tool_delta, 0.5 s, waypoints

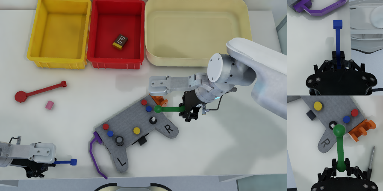R 140 753 256, -24 97 0, 1 0 100, 20. L -230 800 113, 52 85 -1, 0 -1 -100, 8. Camera 857, 3 93 37, 100 -3 0

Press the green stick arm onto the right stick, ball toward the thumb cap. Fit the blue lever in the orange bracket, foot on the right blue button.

R566488524515501441480 L500500500500500500492
